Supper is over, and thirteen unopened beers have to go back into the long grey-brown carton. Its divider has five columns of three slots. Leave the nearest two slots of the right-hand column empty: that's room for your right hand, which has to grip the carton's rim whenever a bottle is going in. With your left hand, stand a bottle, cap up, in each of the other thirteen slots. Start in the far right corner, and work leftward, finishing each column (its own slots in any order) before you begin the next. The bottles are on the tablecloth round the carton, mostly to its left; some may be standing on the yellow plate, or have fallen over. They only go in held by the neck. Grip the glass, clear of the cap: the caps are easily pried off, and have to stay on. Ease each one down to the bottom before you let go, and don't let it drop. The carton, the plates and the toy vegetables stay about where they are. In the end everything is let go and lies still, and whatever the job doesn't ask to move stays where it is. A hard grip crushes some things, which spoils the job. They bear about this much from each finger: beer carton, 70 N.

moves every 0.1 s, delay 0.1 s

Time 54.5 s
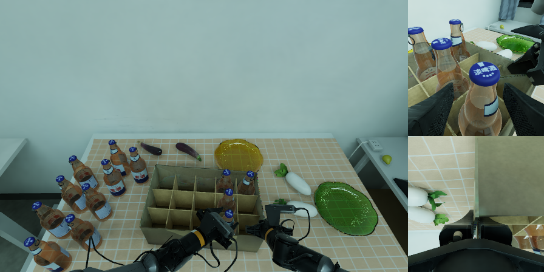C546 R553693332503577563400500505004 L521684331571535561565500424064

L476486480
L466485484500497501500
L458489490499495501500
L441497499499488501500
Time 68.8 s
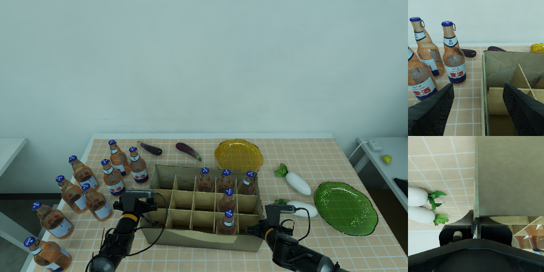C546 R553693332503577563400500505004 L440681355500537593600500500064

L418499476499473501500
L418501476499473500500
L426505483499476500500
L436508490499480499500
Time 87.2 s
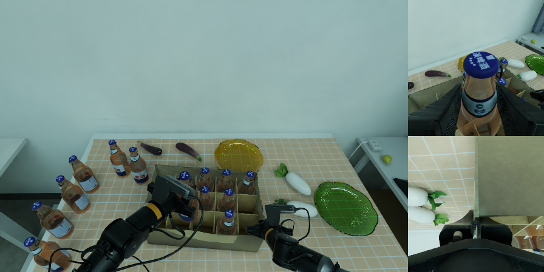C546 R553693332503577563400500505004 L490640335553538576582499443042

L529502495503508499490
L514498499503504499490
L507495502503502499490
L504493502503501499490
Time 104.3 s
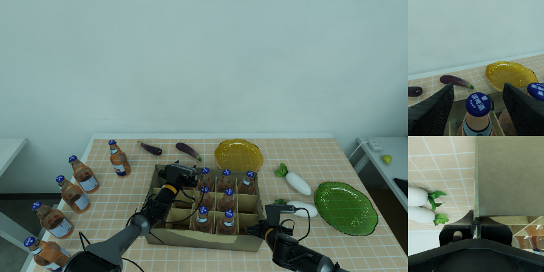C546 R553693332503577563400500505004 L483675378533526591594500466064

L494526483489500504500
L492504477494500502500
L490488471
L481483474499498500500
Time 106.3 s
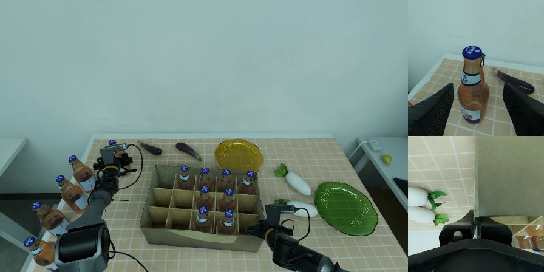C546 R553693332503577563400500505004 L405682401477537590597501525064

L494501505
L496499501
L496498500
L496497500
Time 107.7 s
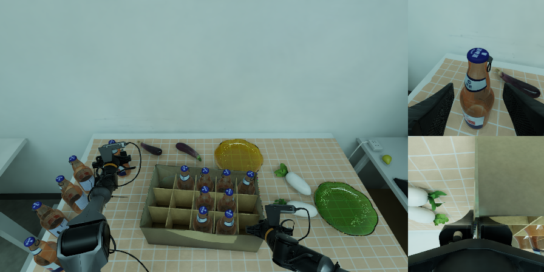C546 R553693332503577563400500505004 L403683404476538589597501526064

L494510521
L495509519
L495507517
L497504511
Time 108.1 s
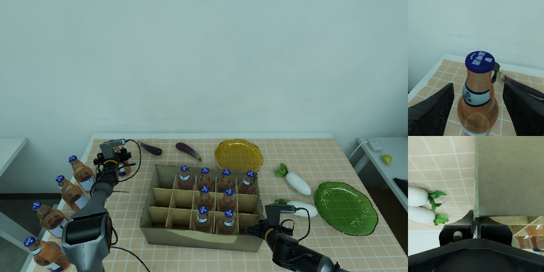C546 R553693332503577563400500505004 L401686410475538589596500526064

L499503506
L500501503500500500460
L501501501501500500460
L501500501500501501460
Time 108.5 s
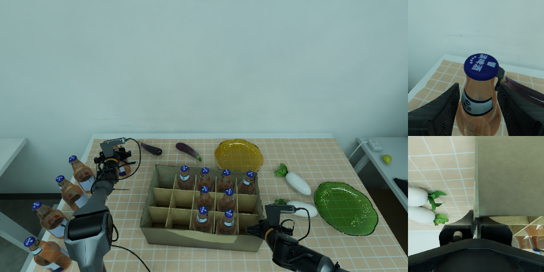C546 R553693332503577563400500505004 L400687412475538589596500527046

L501500500500501501460
L501500500501500500460
L501501500500500500460
L500472503509501503490
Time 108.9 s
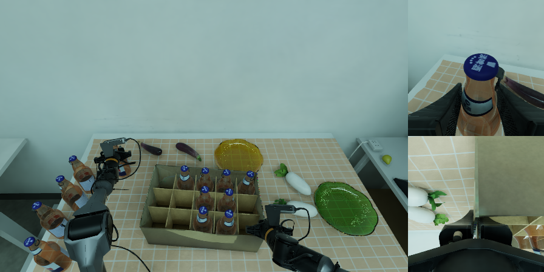C546 R553693332503577563400500505004 L400687412475538589596500526042

L501444506518501505490
L500448506517501504490
L500451505515500504490
L500452505515500504490
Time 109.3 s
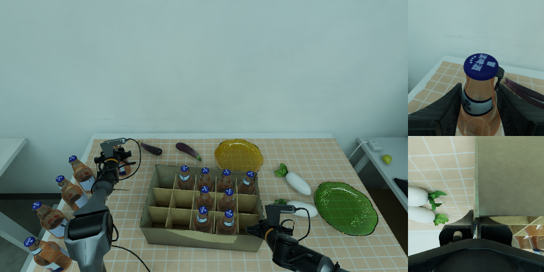C546 R553693332503577563400500505004 L400687413475537590596500526042

L500452504514501504490
L501452504514501504490
L501452504514500503490
L508441497510501503490
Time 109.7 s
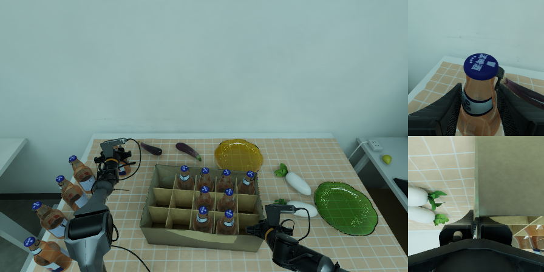C546 R553693332503577563400500505004 L400687413475536590596500526042

L515430490506502502490
L525419478505504501490
L535411470505505500490
L542410463507506500490
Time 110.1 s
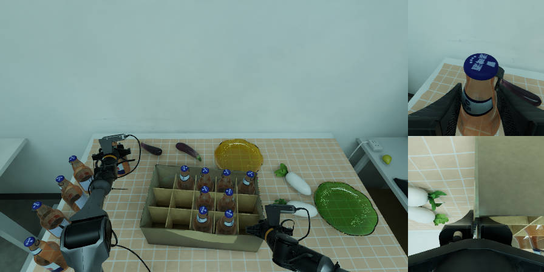C546 R553693332503577563400500505004 L404676408477539589597501525042

L546414458507507501490
L547423453506508501490
L546431450505508501490
L547442445504509501490
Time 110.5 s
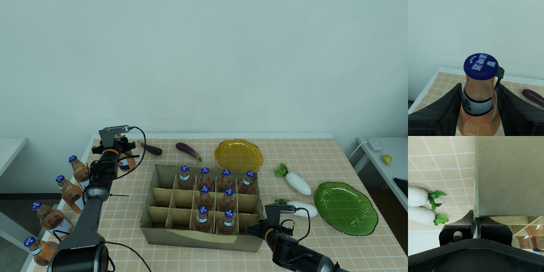C546 R553693332503577563400500505004 L418652395484536592599501517042

L548449441504510500490
L555460443504513500490
L561469446504516500490
L570477454504519500490
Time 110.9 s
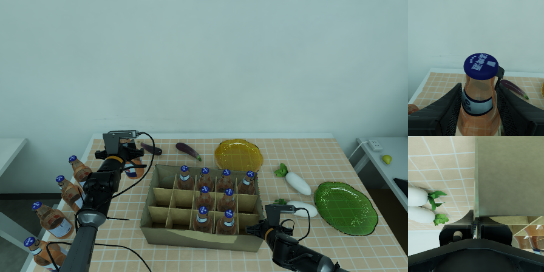C546 R553693332503577563400500505004 L435640376495536593600501505042

L575482460504521499490
L578487466503522499490
L577490469503523499490
L568495474503520499490
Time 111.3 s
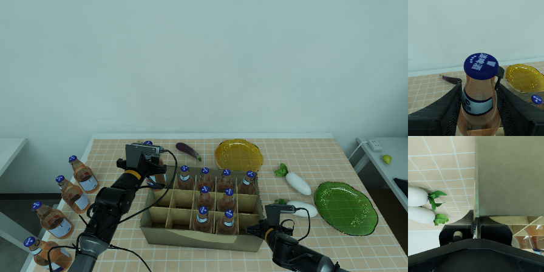C546 R553693332503577563400500505004 L461638363518537591598501480042

L558499479503517499490
L539503487502512499490
L523503493503507499490
L510496499504503499490
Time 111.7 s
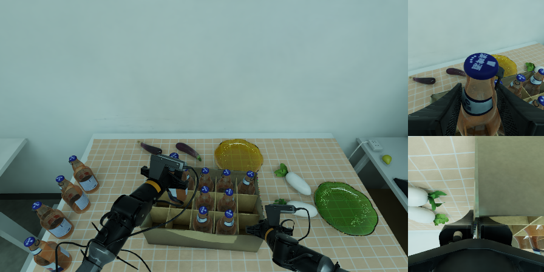C546 R553693332503577563400500505004 L478643355535541584592500462042

L505489501505501498490
L504483502506501498490
L504482502507501498490
L503483502506501498490
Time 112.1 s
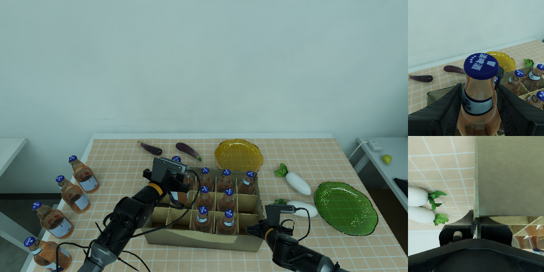C546 R553693332503577563400500505004 L479645354535542584592500461042

L503483502506500497490
L502485502505500498490
L502488501504500498490
L501491501
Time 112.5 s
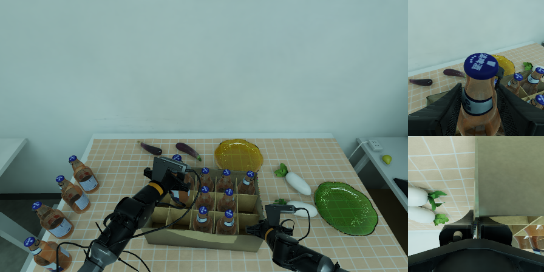C546 R553693332503577563400500505004 L480643355536539585592501460042

L500494501
L500496500
hold
hold
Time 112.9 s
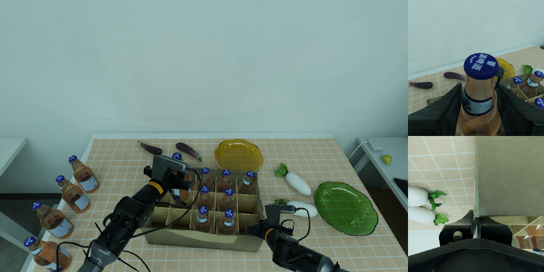C546 R553693332503577563400500505004 L480641355536537586592501461042

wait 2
L500502499
L501504499
L501510499
L501516500500501500490
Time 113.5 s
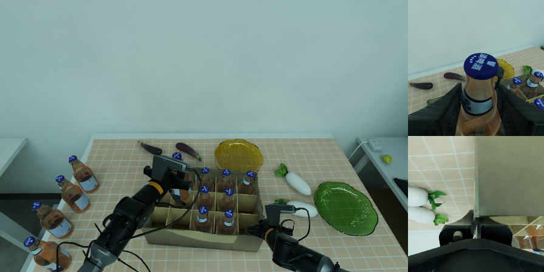C546 R553693332503577563400500505004 L481641355536536586592501461042

L501523500
L500527501
L499528501
L499526501
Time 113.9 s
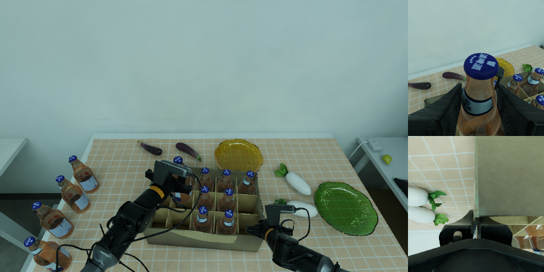C546 R553693332503577563400500505004 L481646355537535586591502459042

L499528501
L499531501
L499541502
L500550503
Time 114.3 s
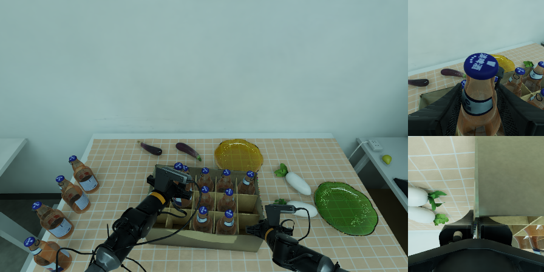C546 R553693332503577563400500505004 L481653355538535586591501459042

L500557503
L500562503
L500558502
L500551501
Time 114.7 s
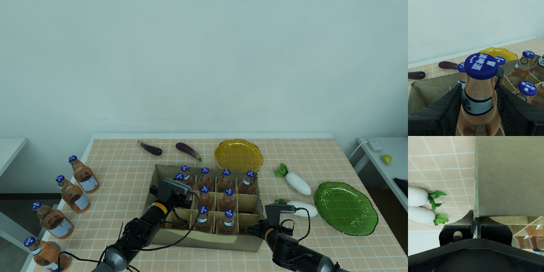C546 R553693332503577563400500505004 L481669355537535586592501460042

L500540501
L500531500
L499525500
L499523499498500501490
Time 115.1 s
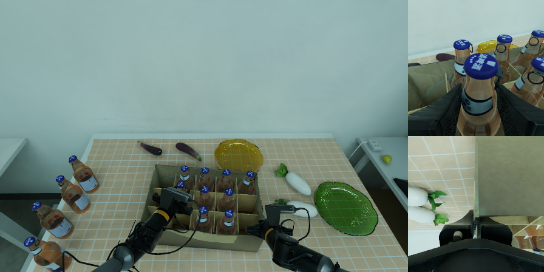C546 R553693332503577563400500505004 L481680355537535586592501460042

L499522498497500501490
L498521497496500502490
L498518497496500502523
L497515497496500502523
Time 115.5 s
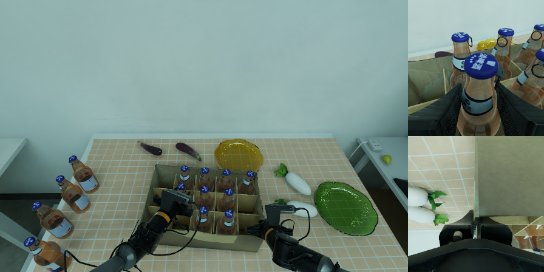C546 R553693332503577563400500505004 L481683355538535586592501460044

L497514497497500501519
L494538492489500505500
L493558490482499508500
L492563490480499509500
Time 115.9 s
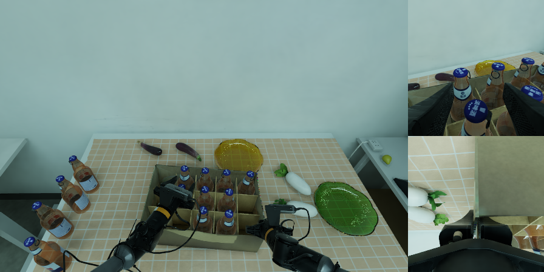C546 R553693332503577563400500505004 L483670358541518589591501458064

L492559490482499509500
L490546486484499508500
L490527483488499506500
L488505478493499503500
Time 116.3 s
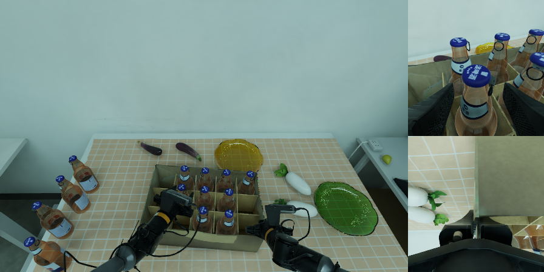C546 R553693332503577563400500505004 L481682355539533586591501458064

L487490473497500501500
L479488473498497501500
L471491476497495501500
L453499479497489502500
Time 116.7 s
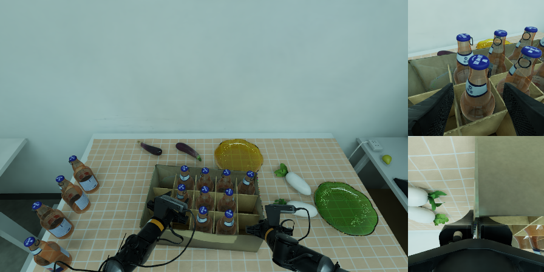C546 R553693332503577563400500505004 L476679347537535586592501460064

L439505480497483501500
L427510481497478501500
L422512482497475500500
L419512482497472500500
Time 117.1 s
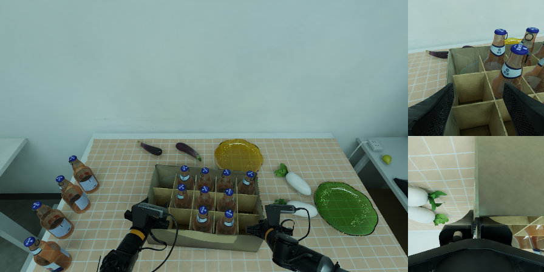C546 R553693332503577563400500505004 L456678342519535592598502479064

L419511481497471499500
L419509476497469499500
L421507472497469499500
L425505464498469499500
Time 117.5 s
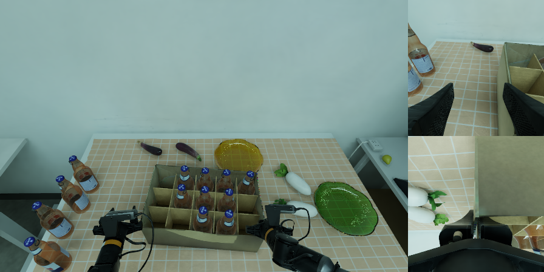C546 R553693332503577563400500505004 L428680336486536592599501514064

L429503458498468499500
L434503452497468499500
L438503450497468499500
L442505449497469498500
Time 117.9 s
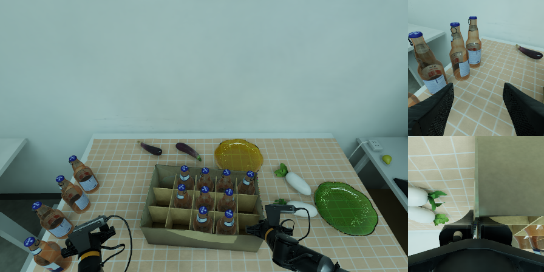C546 R553693332503577563400500505004 L403679323453535581586501550064

L443505449498469498500
L448509457498473498500
L452512466499477498500
L466513482499486499500
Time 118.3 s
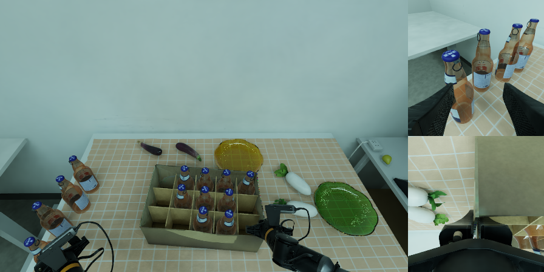C546 R553693332503577563400500505004 L384679307428536559564501577064

L477512493499493499500
L489509499
L495507500
L499505499
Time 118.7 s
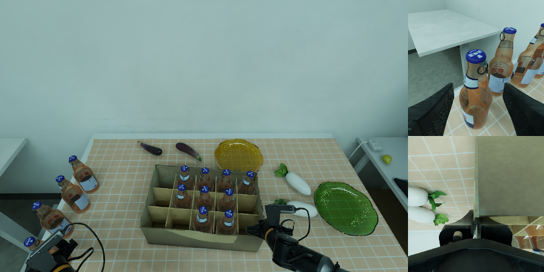C546 R553693332503577563400500505004 L377682305423536553557501582064

L500504499
L500505499
L500505499
L500504499
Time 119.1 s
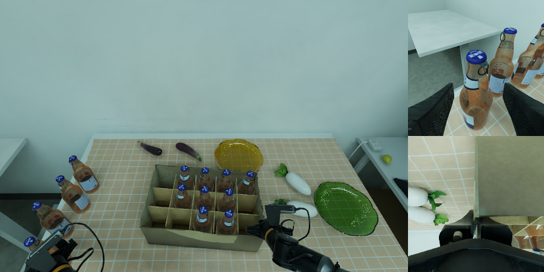C546 R553693332503577563400500505004 L376682305423536553557501582064

L500503499
L501503499
L501503499
L500502499
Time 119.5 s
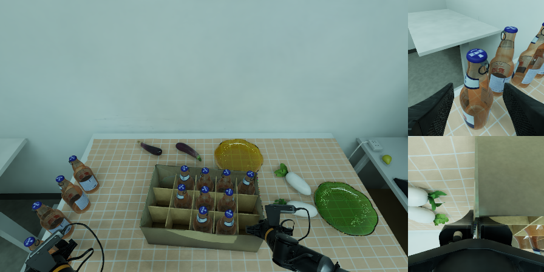C546 R553693332503577563400500505004 L376682305423536553557501582064

hold
hold
hold
hold
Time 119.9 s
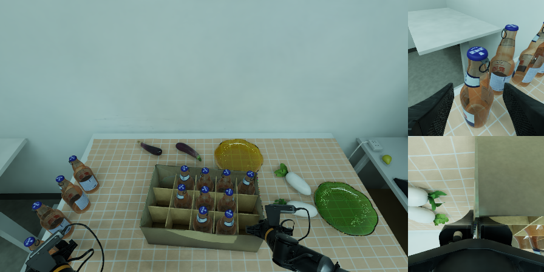C546 R553693332503577563400500505004 L376683304423537552556501583064

hold
L494500504501499502500
L487499508502499503500
L481501512502499503500
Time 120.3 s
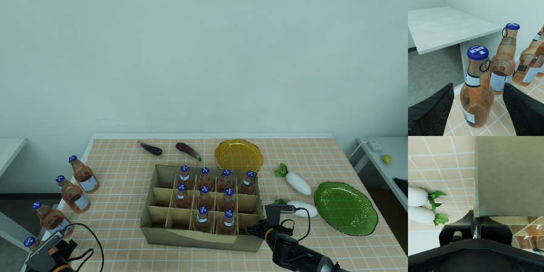C546 R553693332503577563400500505004 L375684305423537552556501583064

L478501515503499503500
L480499515502500503500
L482495514502500504500
L488493510502500503500
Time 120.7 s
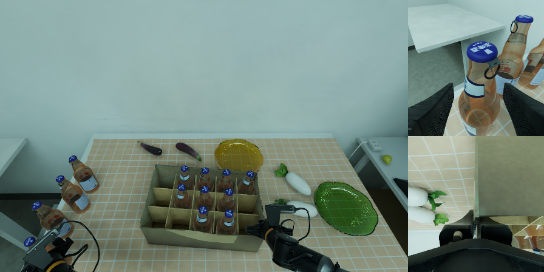C546 R553693332503577563400500505004 L370688308423539550555501583064

L491491508503500503500
L495491506503501503460
L496491505502501503460
L497491504502501503460
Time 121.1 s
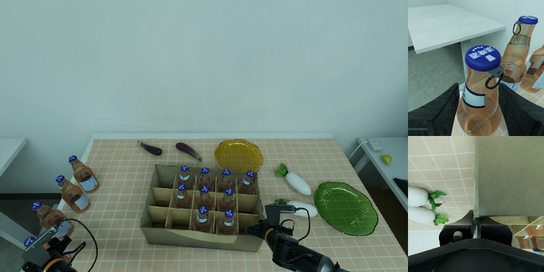C546 R553693332503577563400500505004 L368689309423538551555501583047

L497491503502500503460
L497491503502500503460
L497491503502500503460
L494475505506500508490
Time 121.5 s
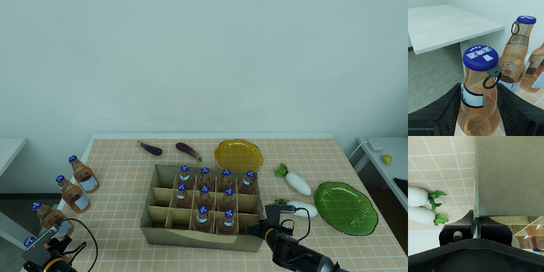C546 R553693332503577563400500505004 L368689310423538551556501583044

L492459507510500513490
L492461507509500512490
L493463506508500512490
L493463506508500512490
